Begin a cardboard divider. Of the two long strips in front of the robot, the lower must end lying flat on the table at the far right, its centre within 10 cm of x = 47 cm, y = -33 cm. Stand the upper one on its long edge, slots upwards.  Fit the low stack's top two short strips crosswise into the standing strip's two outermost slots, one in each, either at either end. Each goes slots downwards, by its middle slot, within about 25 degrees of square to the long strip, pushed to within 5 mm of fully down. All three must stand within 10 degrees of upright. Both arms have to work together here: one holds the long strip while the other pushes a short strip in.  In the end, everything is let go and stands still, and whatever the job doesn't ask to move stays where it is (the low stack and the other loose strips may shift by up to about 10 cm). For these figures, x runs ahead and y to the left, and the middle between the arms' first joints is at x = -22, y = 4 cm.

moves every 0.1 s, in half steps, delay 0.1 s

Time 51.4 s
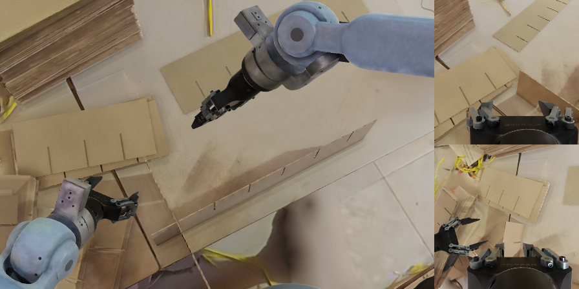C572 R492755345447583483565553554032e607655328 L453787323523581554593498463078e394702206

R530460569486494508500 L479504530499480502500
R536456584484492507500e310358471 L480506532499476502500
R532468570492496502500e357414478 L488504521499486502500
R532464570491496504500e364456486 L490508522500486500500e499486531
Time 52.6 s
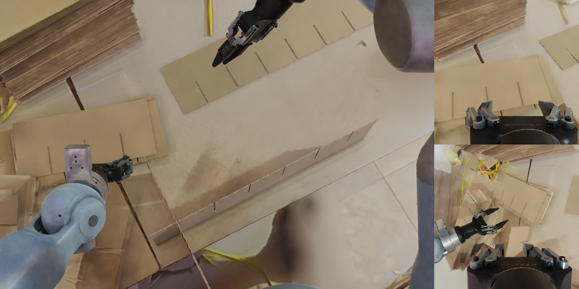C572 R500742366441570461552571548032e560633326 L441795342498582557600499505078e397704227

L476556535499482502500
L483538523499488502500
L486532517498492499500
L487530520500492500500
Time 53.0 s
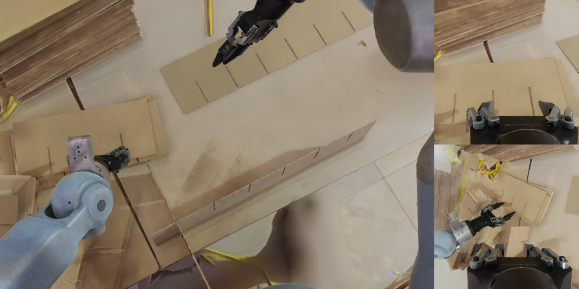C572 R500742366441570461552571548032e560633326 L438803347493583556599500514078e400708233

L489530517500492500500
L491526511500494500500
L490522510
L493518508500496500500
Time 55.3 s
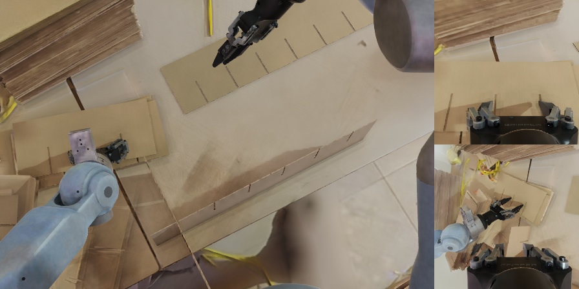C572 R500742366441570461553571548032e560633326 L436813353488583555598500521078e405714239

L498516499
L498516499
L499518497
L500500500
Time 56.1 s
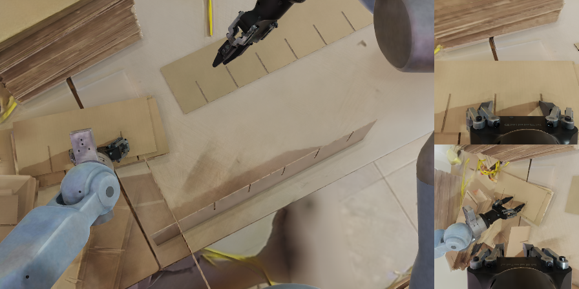C572 R500742366441570461553571548032e560633326 L436814354488582556598500521079e406715240

L509504500
L513504501
L516506500
L514506499
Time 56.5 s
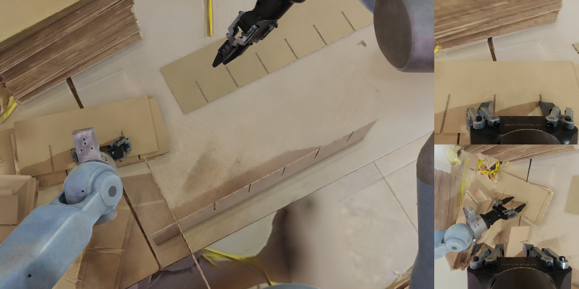C572 R500742366441570461553571548032e560633326 L437814355488582556598500521079e406715241

L517506498
L519506499
L519506499
L512504500
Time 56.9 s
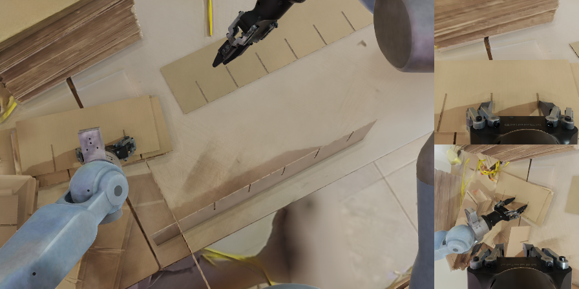C572 R500742366441570461553571548032e560633326 L440815355488582556598500521079e407716242

L506504497
L504504497
L502504496
L502504496
L502504496
L502504496
L502504496
L502502496
L502504496
L501504498
L501504498499500497486
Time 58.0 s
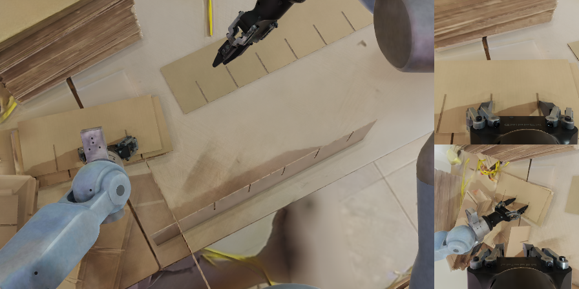C572 R500742366441570461553571548032e560633326 L440815355488582556598500521079e407716242

L502504496499500497486
L500504496500500500490
L502506496500500500492
L502498496498500499492
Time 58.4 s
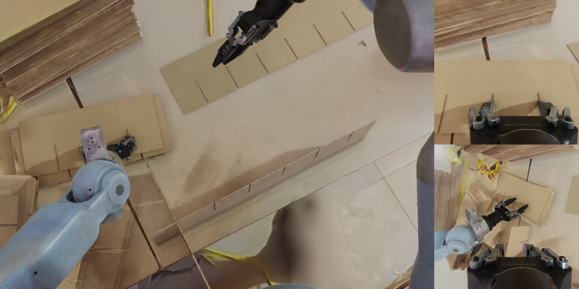C572 R500742366441570461553571548032e560633326 L440815356488581557598499521074e407716242

L500490496498500499492
L507476499
L510462508
L506466515
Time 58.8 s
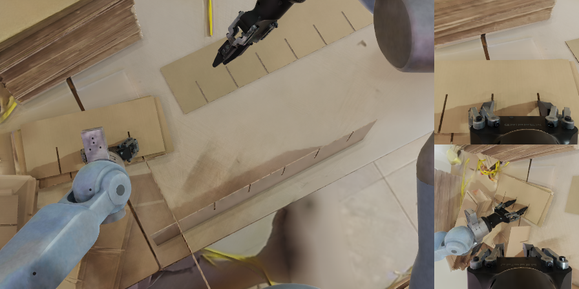C572 R500742366441570461553571548032e560633326 L442813354489583555598499521074e407715242

L498480512
L494490506
L496490507
L496490507
L494492506
L496492507
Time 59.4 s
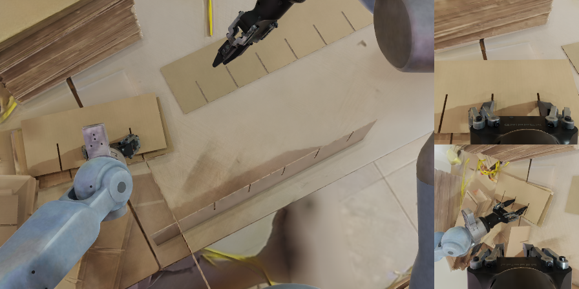C572 R500742366441570461553571548032e560633326 L442811355489582555598499521074e407714242

L497494505
L498496504
hold
hold
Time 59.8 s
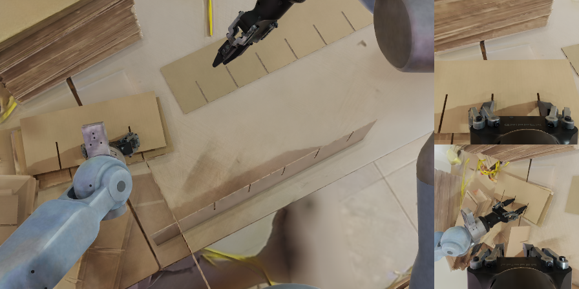C572 R500742366441571461553571548032e560633326 L442810355489582556598499521074e406713242

L504470502502502501490
L509440505503504499490
L514422508504504497490
L511450506
L511454504503504499490
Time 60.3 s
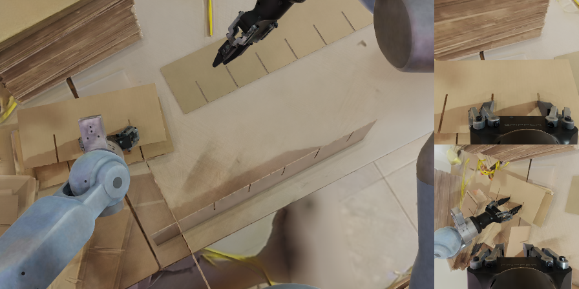C572 R500742366441571461553571548032e560633326 L444798357490581558598498520074e404710241

L513444501
L513424505503504499490
L511450504
L516456500508510498490
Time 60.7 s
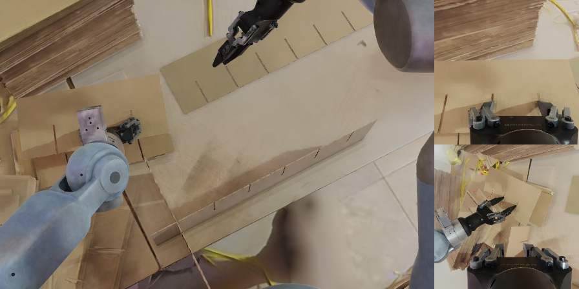C572 R500742366441571461553571548032e560633326 L446787358492580559598497517074e402706240

L528448495512518495490
L525448496511516497490
L528464490515520494490
L537476486520528493490
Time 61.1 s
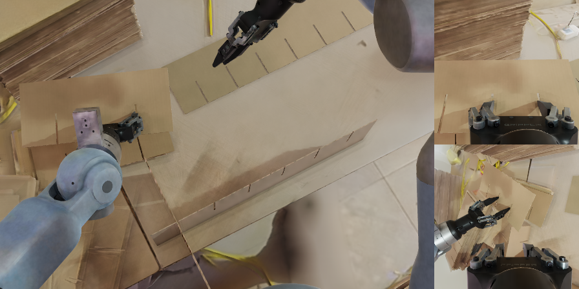C572 R500742366441571461553571548032e560633326 L452777357503574567600493503074e399703234

L533492477520530493490
L540502477518530492490
L536506476518530492490
L533506477518530492490
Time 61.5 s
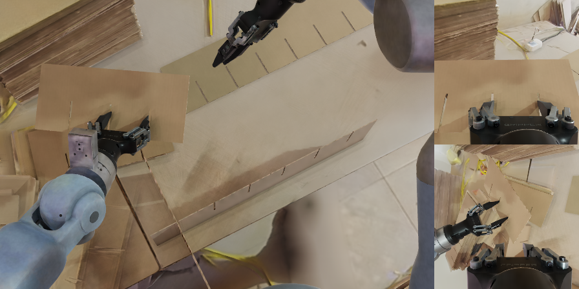C572 R500742366441571461553571548032e560633325 L459774355523561576597489479074e396702225

L531508476517528494490
L530508478519528494490
L530508478518528492490
L528508479518528492490
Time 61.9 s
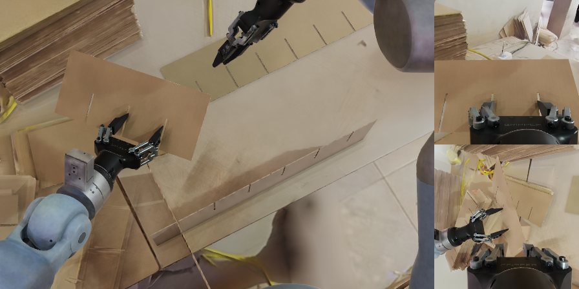C572 R500742366441571461553571548032e560633325 L467773351543547577589489457074e395703220

L527508480520528493490
L527508480520528493490
R481522489 L526510482517526494490
R462542477 L524508486515524494490
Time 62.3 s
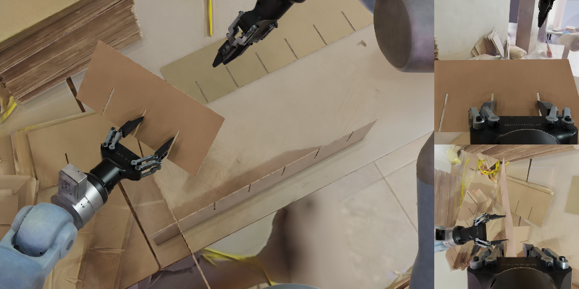C572 R499743366441571462553570548032e560634326 L474772347561533572578494437074e396706219

R465542472e518514512 L517508489509516496490
R467542473e528516515 L520508488512518495490
R459540475 L529504484517526494490
R466530474 L515510490511516497490
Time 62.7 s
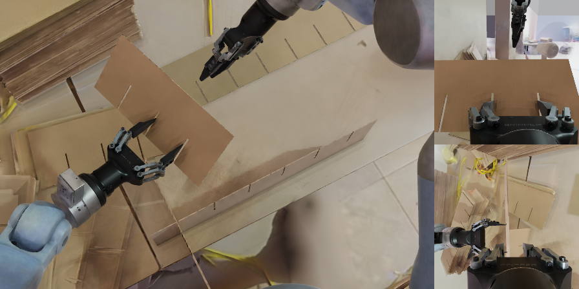C572 R491752361441571461553570548032e561637328 L479771345574522564566498425074e397709221

R475528479 L501510498e504514500
R475530484e504514509 L501504498
R473532478e508516511
R484516487 L501504498
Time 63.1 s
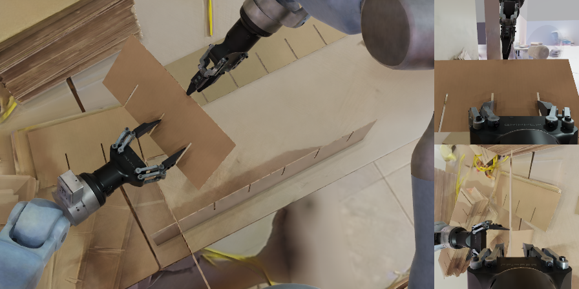C572 R487758357441571461553570548032e559639329 L479772345574521563565500424074e398711223

R487512491 L502504496
R486514492 L502504496
R485516490
R487514491
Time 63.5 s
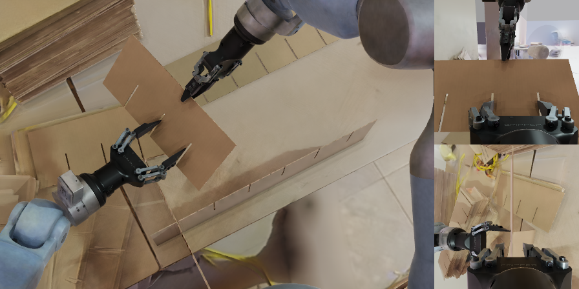C572 R485760356441571461553570548032e559641330 L480773344574521563565499424074e398711223

R490512492
R490510492e507506504
R489510494e509506505
R490508492
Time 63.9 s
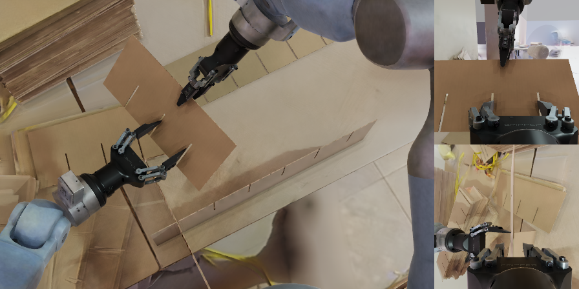C572 R483762355441571461553570548032e558642331 L480773344574521563565499424074e398711223

R494508494
R495504497
R496502498
R496500498502500501468
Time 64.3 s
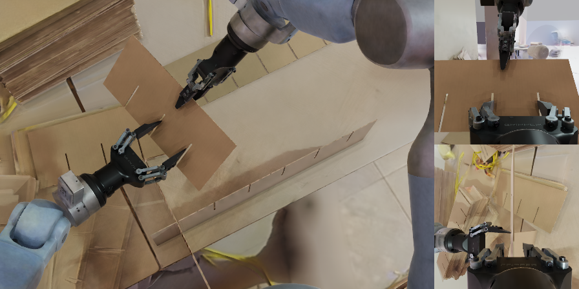C572 R482763354441571461553570547032e559643331 L480773344574521563565499424074e398711222

R496500498502500501468
R498500499500500500479
hold
hold
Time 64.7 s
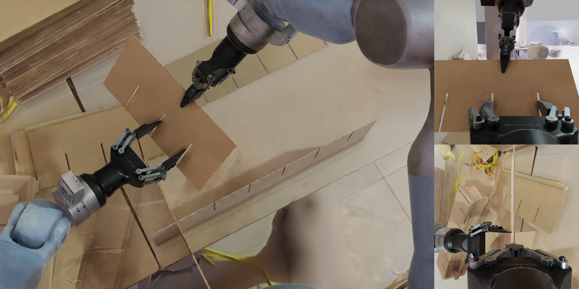C572 R482763354441571461553570548002e559643331 L480773344574521563565499424074e398711222

hold
hold
L500500500500500500514
L500500500500500500505
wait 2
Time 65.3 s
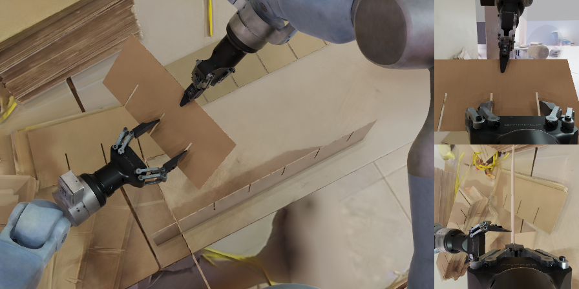C572 R482763354441571461553570548002e559643331 L480773344574521563565499424079e398711222

hold
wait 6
R523498517
R547496535
R569496531507506492499
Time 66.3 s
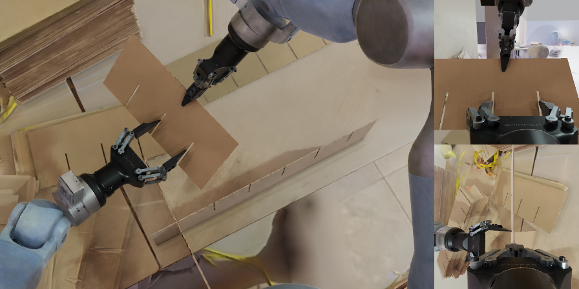C572 R486762357441570461552571548002e560641331 L480773344574521563565499424078e398711222

R574494511509508487499
R565488495509504489499
R568492492508504486499 L521500491496504507460
R573492488509506484499 L545502481490508515460
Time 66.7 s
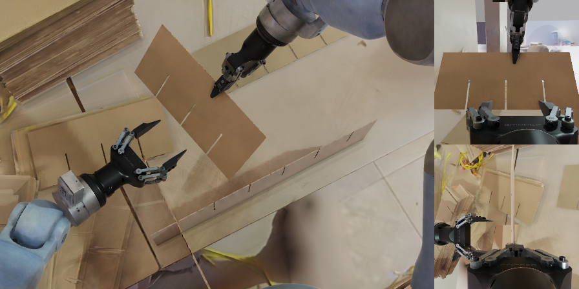C572 R500762358447578468561562550002e566635327 L481774343574524562564499424068e398710223

R573490488510506485499 L557492479490510515469
R574492486510506485499e546454466 L560488478491508516488
R574492486510508485499e552458464 L560492478490508518500
R570490484510506485499 L564488476491510516500
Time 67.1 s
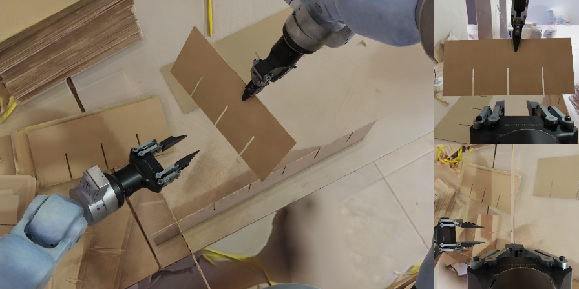C572 R515761356455586477569550552002e573625320 L492774339574539556560500420037e397706225

R570490484510506485499 L560490478491510516500
R572490485510506485499e542464461 L561492476490510515500
R572490485509506484499e550470463 L562492479491510516500e509496530
R570490484509506484499 L560492478491508516500e509498533
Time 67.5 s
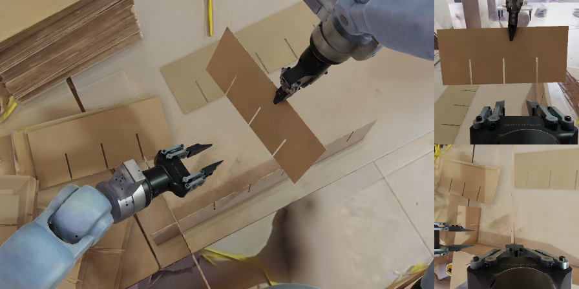C572 R530759354464592486576537553002e579618313 L503774334571552547555500417037e398703231

R570492484510506485499 L561490481492508514500
R572492485510506485499e538474459 L562490479491510516500
R573492483510506485499e546478459 L560498487492508514500
R570490484510506485499 L560504490493508512500
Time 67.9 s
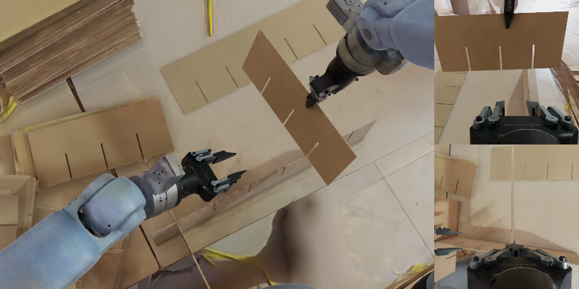C572 R545758352475597495582524552002e586613305 L515774330567563540551500414037e401702240

R569492483510506485499 L557512492491506511500
R572492485510506485499e556490460 L555518500495504509500
R569492486509506484499e596506462 L547526510497504505500
R554492484508506490499 L540530511e530496549
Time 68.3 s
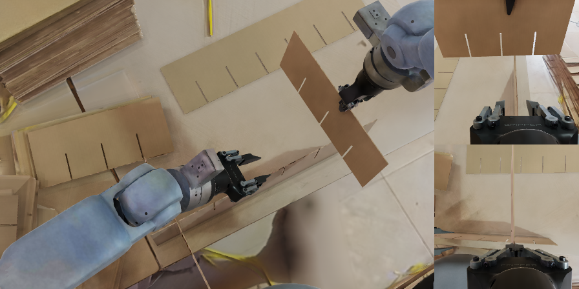C572 R560756349487599504587510549002e596611297 L526778329564568534547500412037e407703250

R534494489506502494499 L527524508498500504500e523486540
R524506490505502496499e554522489 L519520511
R523514495503502495499 L517518514
R516518493502500496499 L514520512
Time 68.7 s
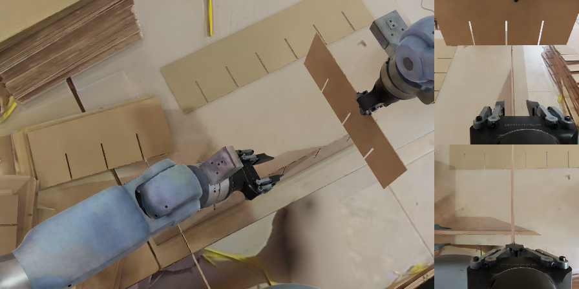C572 R566757348491599508588504547002e611615294 L531782331563570534547500412037e411702257

R515514497 L513518509e515492522
R512510495501502498499 L512514507e513486521
R506508497e525518500 L507510508
R508508498 L507508508
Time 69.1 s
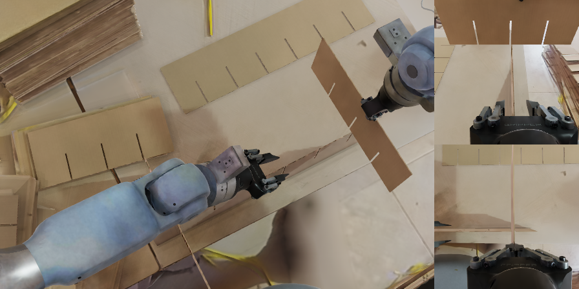C572 R569760347494599509588501547002e618620294 L533786332563570533547500412037e414702260

R508508498501500498499 L507506508
R505506498e522518498 L509508505
R505506498 L508508507e510490515
R503504499 L504504505e507488513
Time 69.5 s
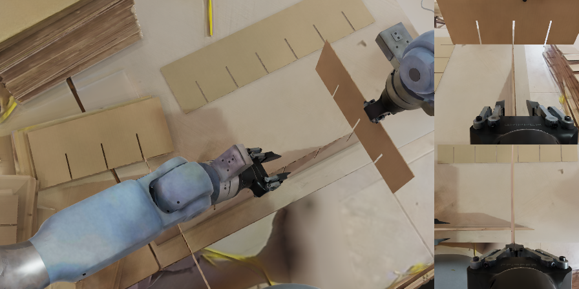C572 R571761347495599510588500547002e623623294 L535787333564569533547499412037e415703261

L500500504
L500498504
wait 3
L513512509
L522524514
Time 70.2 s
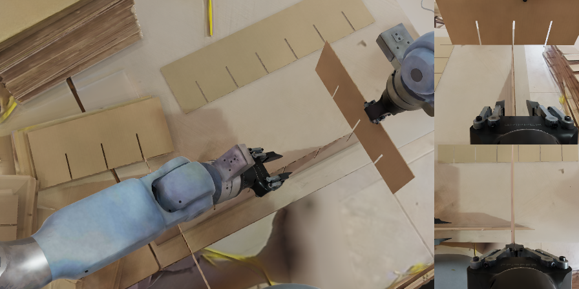C572 R571761347494599509588501547002e625625294 L536788334563570534547500412037e417702263

L524528511
L512518507
L511514506
L512514507
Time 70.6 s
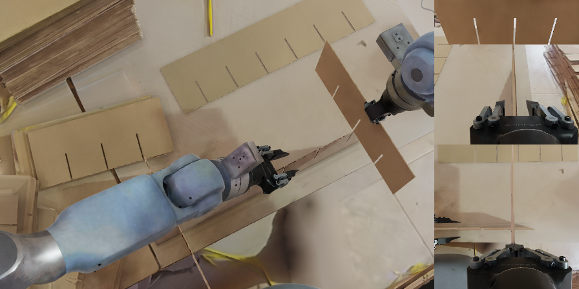C572 R571761347494599509588501547002e625625294 L539792336563570534547500412037e420705266

L513514505
L509512505
L509512505
L510514503
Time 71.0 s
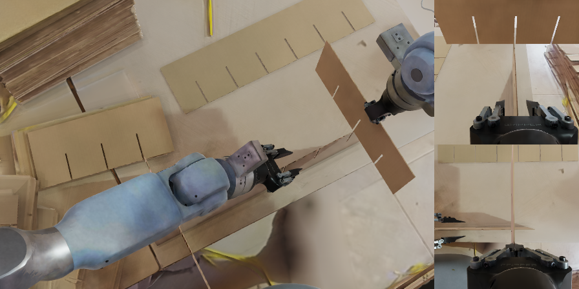C572 R571761347494599509588501547002e625625294 L541794337563570534547500412037e422706267

L511514504
L505510503
L502504501
hold
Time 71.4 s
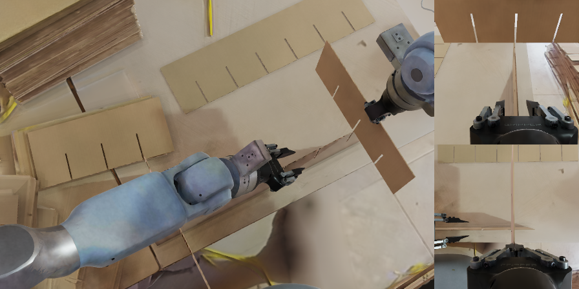C572 R571761347494599509588501547002e625625294 L542795338563570534547500412037e424707268

L501502498500500500463
L501502498500500500463
L501500498500500500475
L500500500500500500494
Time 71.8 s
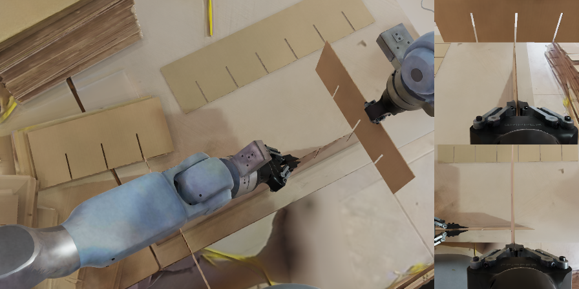C572 R571761347494599509588501547002e625625294 L542796338563570534547500412002e424708268

hold
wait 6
R499508502
R500516504
R498532504e465492531
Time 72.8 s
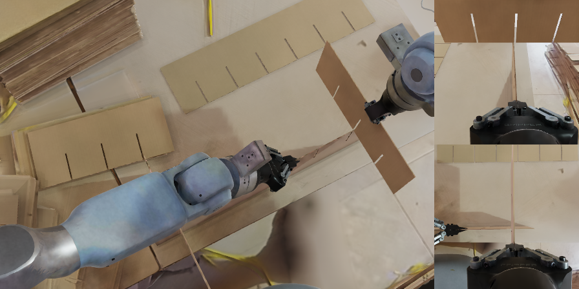C572 R571763347495599509588500547002e624626296 L542796338563570534547500412002e424708268

R498544504e457492540
R504550497
R500552496
R498550499
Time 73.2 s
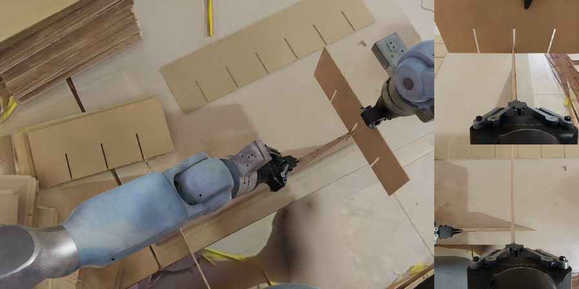C572 R571772348495599510588500547002e619627302 L542796338563570534547500412002e424708268

R498550499e484524541
R497550501e482524540
R499550497
R498550499
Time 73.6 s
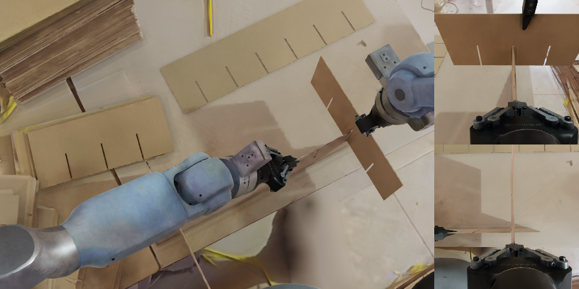C572 R571782348495599510588500547002e618633309 L542796338563570534547500412002e424708268

R496550498
R498530499
R498526499e513532514
R496530503e515538515
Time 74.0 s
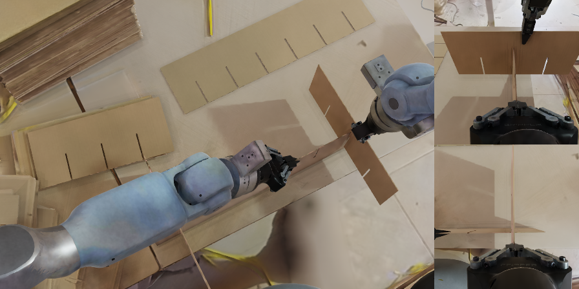C572 R571789348495599510588500547002e618639314 L542796338563570534547500412002e424708268

R497532496
R496518500
R497514501
R496516503e513524505
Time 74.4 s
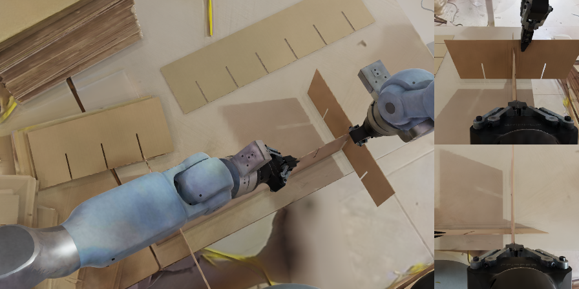C572 R571794348495599509588500547002e620644316 L542796338563570534547500412002e424708268

R497516501e516528504
R496514498
R498512499
R497514501
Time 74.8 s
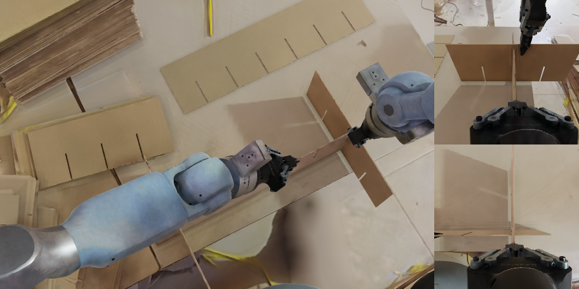C572 R572797348495599509588500547002e622647316 L542796338563570534547500412002e424708268

R497514501
R497508501e511518501
R500500500
R500500500
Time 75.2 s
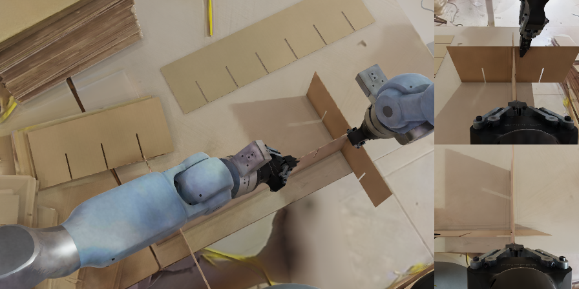C572 R572798348495599510588500547002e623649317 L542796338563570534547500412002e424708268

hold
hold
hold
R500500500500500500523 L500500500500500500523
R500500500500500500523 L500500500500500500523
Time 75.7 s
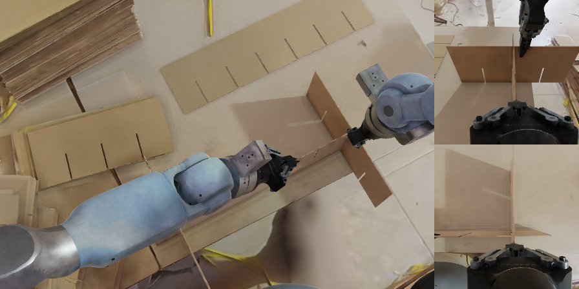C572 R572798348494599510588500547005e623649316 L542796338563570534547500412005e424708268

R500500500500500500518 L500500500500500500518
R500500500500500500506 L500500500500500500506
hold
hold
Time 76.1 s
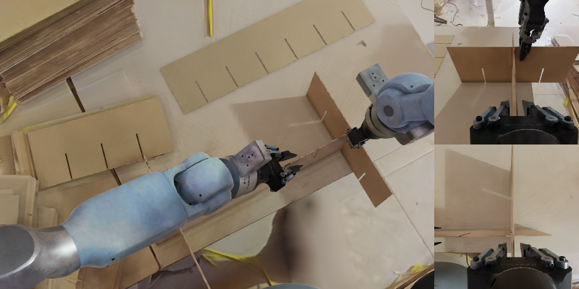C572 R572798348495599510588500547024e624648315 L542796338563570534547500412024e423707267

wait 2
R501452498 L482474490
R503406495 L463446480
R494384515 L454428479
R492386527 L460424478
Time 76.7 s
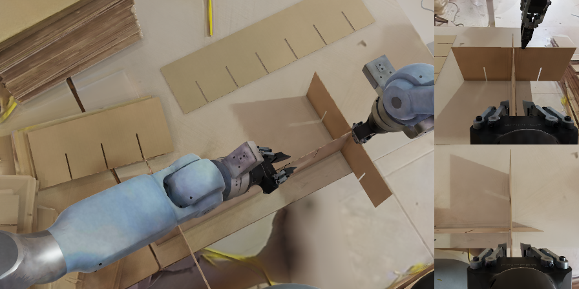C572 R572784348495600508588501547024e624640309 L536788335563570534548499412024e418703264

R494432524e473440474 L473440483
R499478511e471464495 L484458491
R505502496 L492474493
R502502496 L490478497
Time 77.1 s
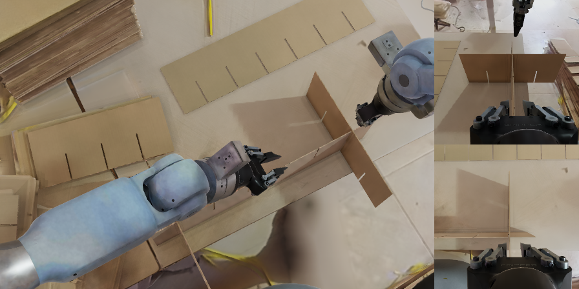C572 R572775351494599510588500547024e621631305 L532779332563570534547500412024e413696260

L493482496e495468502
Re481488506 L494484499e497464505
Re479486505 L494488499
L495488497
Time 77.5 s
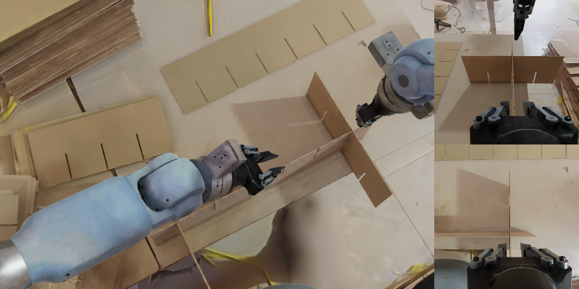C572 R572775351495599510588500547024e620630305 L531776332563570534547500412024e412692260

L495488497
L494490499
L498492499e501482503
Re487492502 L498496499e501482503
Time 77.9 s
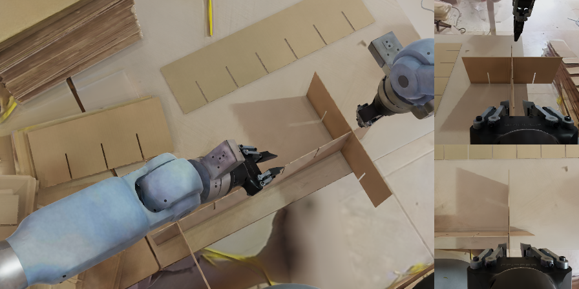C572 R572775351494599510588500547024e619630305 L530775331564570534547499412024e411691259

Re489492503 L499498502
hold
hold
hold
